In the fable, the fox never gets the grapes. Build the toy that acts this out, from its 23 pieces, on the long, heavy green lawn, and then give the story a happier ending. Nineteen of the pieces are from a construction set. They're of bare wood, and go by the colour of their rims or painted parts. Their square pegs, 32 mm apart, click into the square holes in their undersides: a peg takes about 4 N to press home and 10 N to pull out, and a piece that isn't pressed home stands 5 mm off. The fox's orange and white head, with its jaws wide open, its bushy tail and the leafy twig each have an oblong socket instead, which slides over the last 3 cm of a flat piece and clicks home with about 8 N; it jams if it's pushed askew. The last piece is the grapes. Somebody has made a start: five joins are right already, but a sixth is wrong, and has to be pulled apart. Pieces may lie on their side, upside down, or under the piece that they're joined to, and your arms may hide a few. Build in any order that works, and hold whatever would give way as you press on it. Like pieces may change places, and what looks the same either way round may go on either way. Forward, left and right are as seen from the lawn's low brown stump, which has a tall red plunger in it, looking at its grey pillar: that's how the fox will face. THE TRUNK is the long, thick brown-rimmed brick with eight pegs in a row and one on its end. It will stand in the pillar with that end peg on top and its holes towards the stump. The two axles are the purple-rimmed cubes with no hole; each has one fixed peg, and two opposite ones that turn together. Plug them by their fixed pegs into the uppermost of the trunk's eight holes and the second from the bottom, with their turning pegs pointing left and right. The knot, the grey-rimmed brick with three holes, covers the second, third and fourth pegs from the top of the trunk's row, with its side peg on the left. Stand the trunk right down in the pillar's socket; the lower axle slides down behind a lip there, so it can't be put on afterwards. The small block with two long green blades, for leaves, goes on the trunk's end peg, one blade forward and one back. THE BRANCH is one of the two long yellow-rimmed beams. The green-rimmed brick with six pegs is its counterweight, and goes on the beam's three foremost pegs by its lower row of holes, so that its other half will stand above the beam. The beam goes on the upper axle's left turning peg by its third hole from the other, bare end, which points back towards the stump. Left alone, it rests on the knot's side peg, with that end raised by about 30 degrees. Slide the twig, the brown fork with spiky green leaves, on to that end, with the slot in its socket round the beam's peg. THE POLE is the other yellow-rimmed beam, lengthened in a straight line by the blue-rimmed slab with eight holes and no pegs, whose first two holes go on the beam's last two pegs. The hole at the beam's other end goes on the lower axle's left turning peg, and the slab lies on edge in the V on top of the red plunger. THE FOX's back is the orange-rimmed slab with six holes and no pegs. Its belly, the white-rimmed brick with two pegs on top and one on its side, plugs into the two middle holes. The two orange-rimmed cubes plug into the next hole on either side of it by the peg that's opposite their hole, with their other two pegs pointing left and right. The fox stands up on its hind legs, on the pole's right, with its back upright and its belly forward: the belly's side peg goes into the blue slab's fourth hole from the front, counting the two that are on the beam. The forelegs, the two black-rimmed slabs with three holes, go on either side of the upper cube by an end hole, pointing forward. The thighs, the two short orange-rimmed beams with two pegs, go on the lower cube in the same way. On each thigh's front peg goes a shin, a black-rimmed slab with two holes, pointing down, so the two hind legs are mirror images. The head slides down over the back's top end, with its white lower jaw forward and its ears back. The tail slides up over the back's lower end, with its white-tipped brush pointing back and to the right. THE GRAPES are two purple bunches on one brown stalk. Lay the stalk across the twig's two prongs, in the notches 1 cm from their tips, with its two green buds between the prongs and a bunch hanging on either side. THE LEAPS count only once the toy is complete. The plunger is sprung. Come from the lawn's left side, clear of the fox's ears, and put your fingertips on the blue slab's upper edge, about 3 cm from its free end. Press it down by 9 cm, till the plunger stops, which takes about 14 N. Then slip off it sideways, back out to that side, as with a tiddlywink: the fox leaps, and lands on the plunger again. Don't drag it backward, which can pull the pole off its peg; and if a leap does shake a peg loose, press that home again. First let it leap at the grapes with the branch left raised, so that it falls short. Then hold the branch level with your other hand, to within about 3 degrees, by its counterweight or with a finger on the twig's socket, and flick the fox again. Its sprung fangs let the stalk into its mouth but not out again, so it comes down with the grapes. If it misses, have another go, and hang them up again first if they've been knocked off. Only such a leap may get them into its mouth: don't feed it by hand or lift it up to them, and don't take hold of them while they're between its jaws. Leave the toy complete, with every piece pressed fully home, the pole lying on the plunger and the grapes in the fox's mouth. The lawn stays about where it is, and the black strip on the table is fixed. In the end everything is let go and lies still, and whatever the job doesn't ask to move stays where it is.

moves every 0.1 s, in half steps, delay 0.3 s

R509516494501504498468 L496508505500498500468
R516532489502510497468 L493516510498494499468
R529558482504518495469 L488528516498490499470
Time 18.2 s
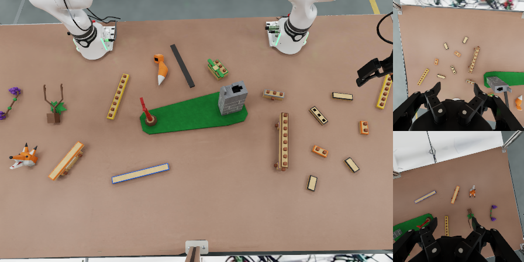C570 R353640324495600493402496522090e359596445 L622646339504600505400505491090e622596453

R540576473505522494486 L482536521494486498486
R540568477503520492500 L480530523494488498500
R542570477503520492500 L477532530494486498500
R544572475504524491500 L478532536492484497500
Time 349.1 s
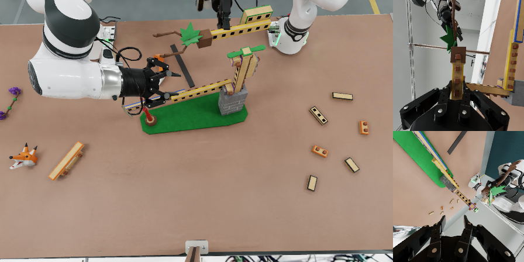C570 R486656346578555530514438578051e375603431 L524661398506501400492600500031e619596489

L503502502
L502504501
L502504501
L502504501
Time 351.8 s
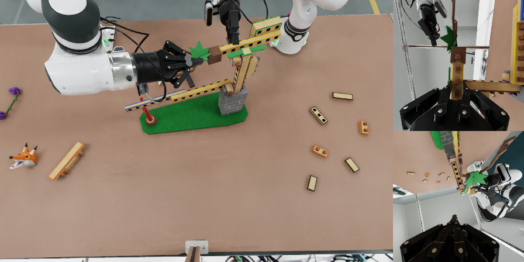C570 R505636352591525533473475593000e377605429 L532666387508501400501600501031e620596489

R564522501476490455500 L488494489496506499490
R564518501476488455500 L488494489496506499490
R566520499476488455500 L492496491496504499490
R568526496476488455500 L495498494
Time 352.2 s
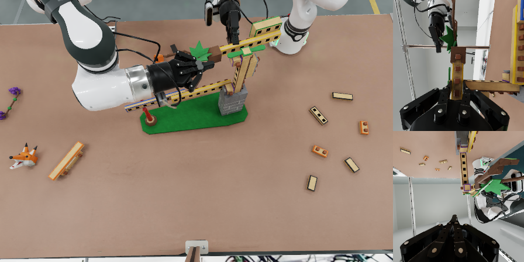C570 R513642353592511537463496593000e380609423 L532666387507501400501600501031e620596489

R568544496478488456500 L497500498
R566562495481490458500 L496500499
R556554492488494466500 L494502501
R553562492488494469500 L494502501
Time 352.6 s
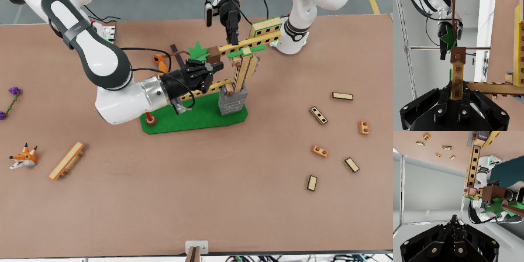C570 R520646355590499544457518588000e383616415 L531665386506499400503600500031e620596489

R549564494488494469500 L496502502
R544552495491496476500 L496502502
R545564496491494476500 L496502502
R547572500489494474500 L496502502
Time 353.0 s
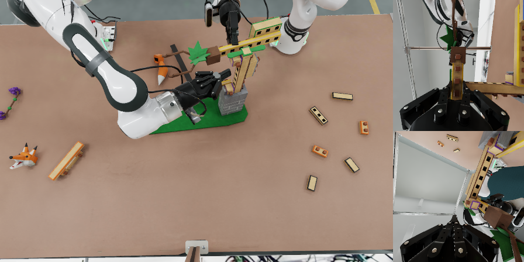C570 R526656356586489550456534583000e388628406 L531665386506499400503600500031e620596489

R540560500490496480500 L494502501
R543568502489494482500 L496502502
R541566505489494482500
R536552505491494486500
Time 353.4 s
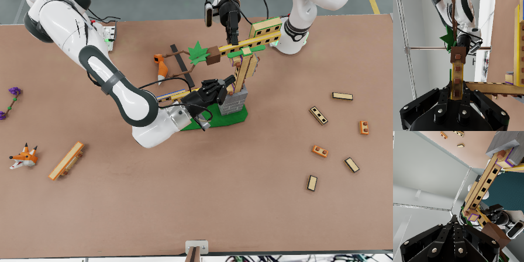C570 R530665356583482554458544579000e393639401 L531665386506499400503600499031e620596489

R539540514492496487500
R542530521494498491500
R542522527495498494500
R541518528495498496500
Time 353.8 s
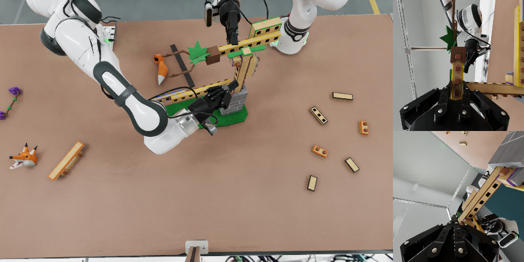C570 R534673357579478557460552575000e398650398 L531665386505499400503600499031e620596489

R532514521
R527512518
R525512514
R525512514
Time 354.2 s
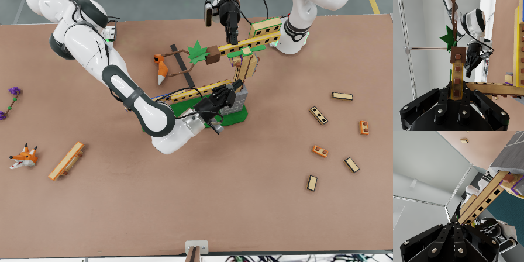C570 R538676361577477559461555573000e401655399 L530665386505499400502600499031e620596489

R527512518
R528512519
R530512517
R526514512
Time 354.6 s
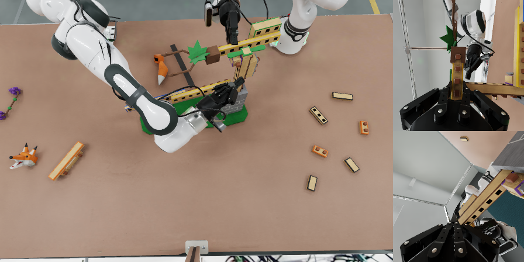C570 R539675362577476560461556573000e402655399 L530665386505499400502600499031e619596489

R521516508
R519516504
R518516503
R518516503
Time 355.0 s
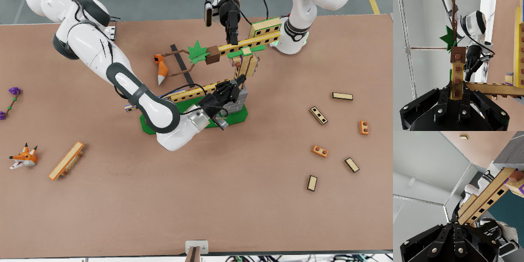C570 R541675364576476560460557572000e403655400 L530665386505499400502600499031e619596489

R518516503
R518516503
R518516503
R516514505
R511510506
R505506504
hold
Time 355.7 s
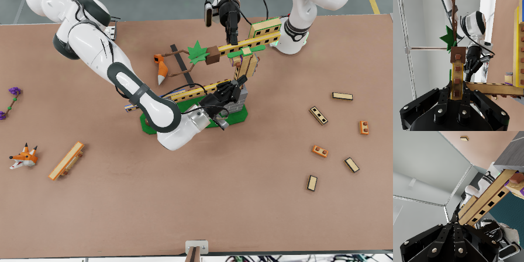C570 R542676364577477559461556573000e403655400 L530665386505499400502600499031e619596489

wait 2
R500500510
R501498518
R501498518
R500496520
R497494520
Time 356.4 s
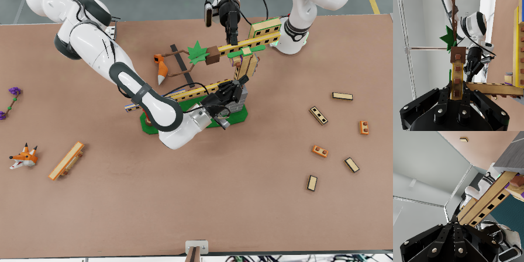C570 R543677365577477559461556573000e404656400 L530665386505499400502600499031e619596489

R497492520
R496490519500500503500
R494488518
R494488518
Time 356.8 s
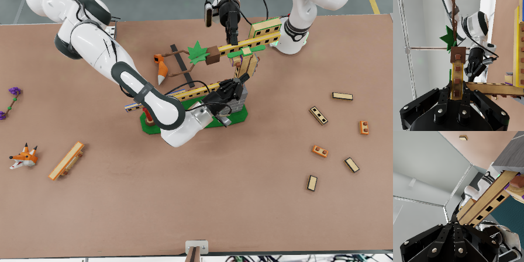C570 R544678368577476559461556573000e404655400 L531665386505499400502600499031e619596489

R493490512
R494490508
R493490502
R491490498
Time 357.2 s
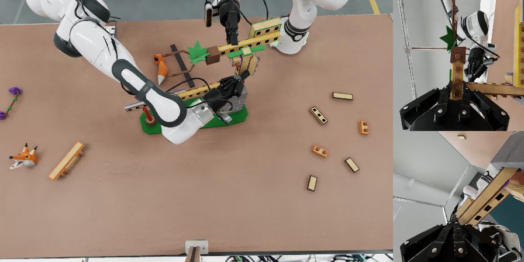C570 R545677371577477560460556572000e404653401 L531665386505499400502600499031e619596489

R492488497
R492488497
R492488497
R492488497
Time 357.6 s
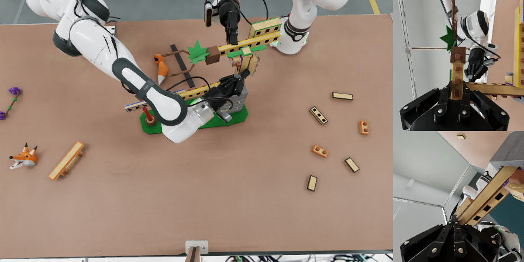C570 R545677372577478560460556572000e403652401 L530665386505499400502600499031e619596488

R491488498
R492490497
R494490498
R497492498
R498494499
R500494500
R498494499
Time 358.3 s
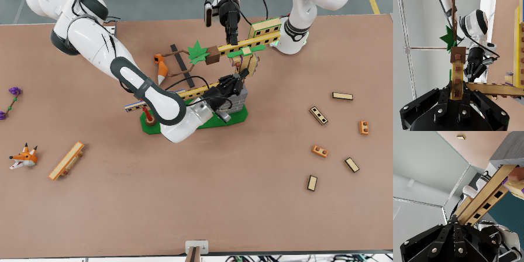C570 R544677371577478560460556572000e403651401 L530665386505499400502600499031e619596488

R500494497
R500494497
R500494497
R500494497
R500494497
R498494499
R498496499
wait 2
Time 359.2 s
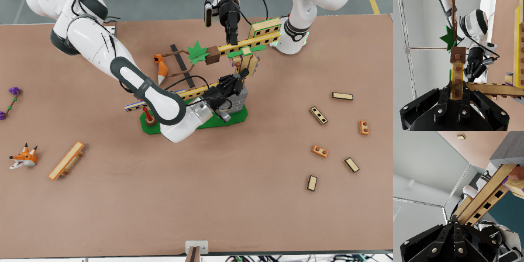C570 R544676371577478560460556573000e403650401 L530665386505499400502600499031e619596488

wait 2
L502498497502500501490
L504496495503500502490
L505496494505500504490
L505496494506500505490
L505498494505500504490
L504500498505500504490
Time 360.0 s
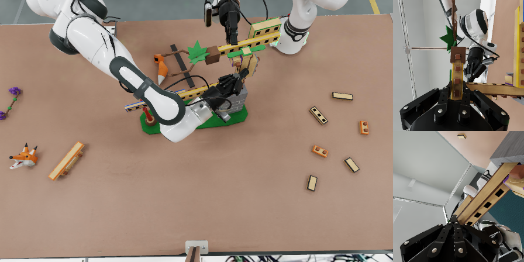C570 R544676371577477559460556573000e402650401 L530665386505499400502600499031e619596488

hold
hold
L503502500
L503502500
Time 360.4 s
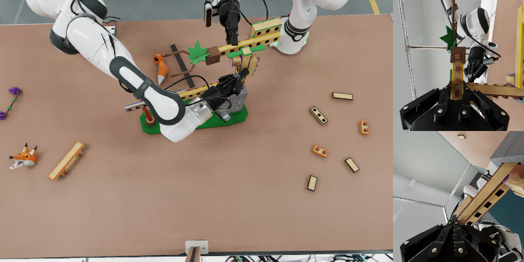C570 R544676371577477559460556573000e402650401 L530664385506499400501600499031e619596488

L504502501
L504502501
L504502501
L504502501
L504502501
L504500501
L506496502
L508496503
L506496505
L506498505
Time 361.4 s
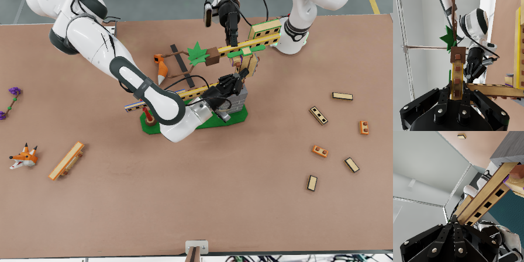C570 R544676371577477559460556573000e402650401 L530665384505501400500600501031e619596488

L506498505
L506500505
L506500505
L506500505
L506500505
L506500505
L506500505
L506500505
L505500504
L506500502
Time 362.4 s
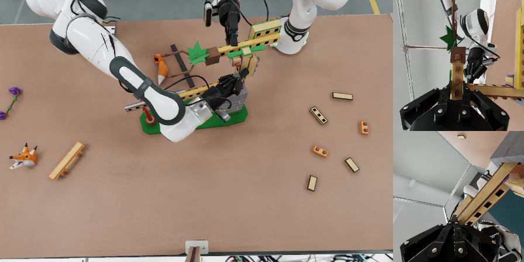C570 R544676371577477559460556573000e402650401 L530664384505501400500600501031e620596488

L504500501
L504502501
L504502501
L504504501
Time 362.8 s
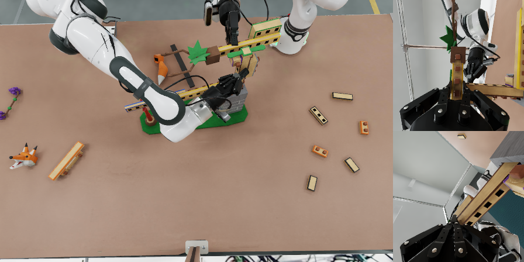C570 R544676371577477559460556573000e402650401 L531664385506501400499600501031e620596489

L504504501
L504502501
L504502501
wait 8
L500500497
L500500493501502498490
L500500493
L502498494
L501496496
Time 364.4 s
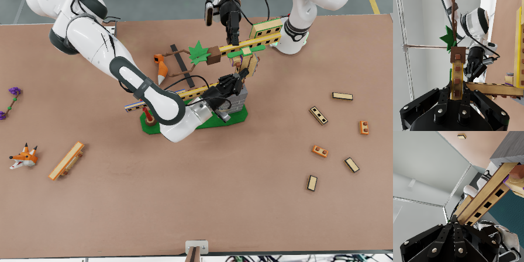C570 R544676371577477559460556573000e402650401 L531664385506501400499600501031e621596489

L498496499
L497498498
L497498498
L497498498
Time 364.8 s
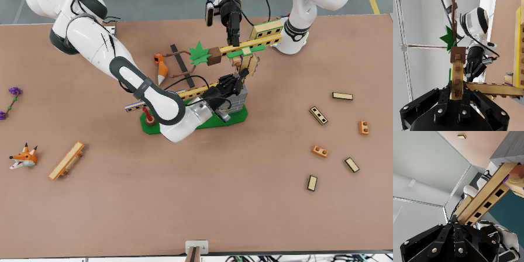C570 R544676371577477559460556573000e402650401 L532665384505502400499600502031e621596490

L497498498
L497498498
L497498498
L497498498
L497498498
L497498498
L497498498
L496498495
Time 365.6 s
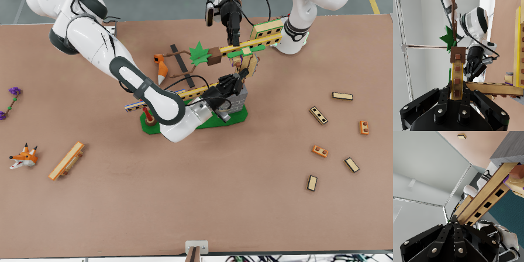C570 R544676371577477559460556573000e402650401 L532665384505502400500600502031e621596490

L496498495
L496498495
L496498495
L496498495
L496498495
L497500498
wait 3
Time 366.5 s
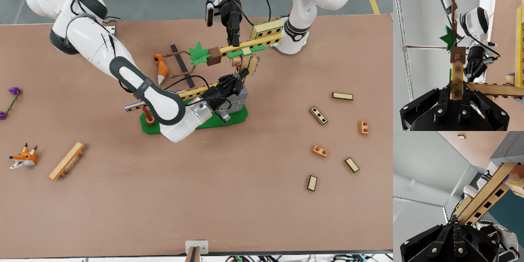C570 R544676371577477559460556573000e402650401 L531664384505502400500600502031e621596490

L498502499
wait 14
L498502499
hold
hold
hold
hold
hold
L500500500
L501500496
L501500496
hold
hold
hold
hold
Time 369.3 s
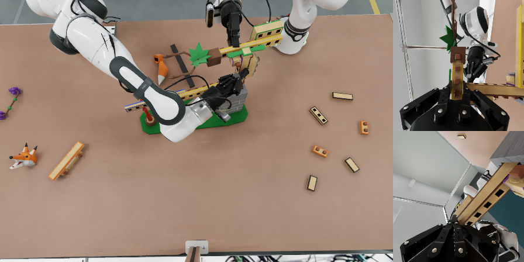C570 R544676371577477559460556573000e402650401 L531665383505501400500600502031e621596490

L501500498
L502500497
L502500497
L501500498
hold
hold
L502500497
L504500495
L504500495
L502500497
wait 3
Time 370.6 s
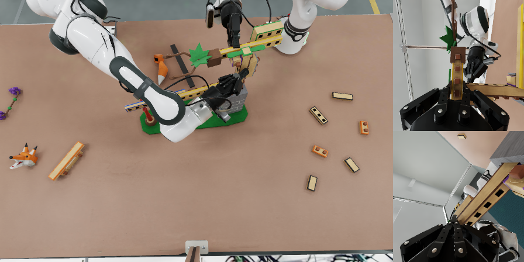C570 R544676371577477559460556573000e402650401 L532665383505501400500600501031e621596489

R500500503 L503498492504500501490
R500500503499498502500 L504498488506500502490
R500500507 L509498484506496499490
R499500514497496500500 L515498484502492497490
R498502523497494498500 L519498482499490494490
R496502529496492499500 L524498478496490492490
R497502535494490498500 L528498473495492494490
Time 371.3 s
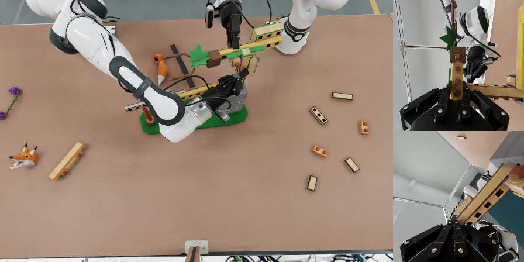C570 R544676371578478559461556573000e402650401 L531665382505503400499600503031e621596489

R495502541494488498500 L532498471496494495490
R495504541494488498500 L531498476500496497490
R493504542496488499500 L531498478503496500490
R493504542496488499500 L531498478505492504490
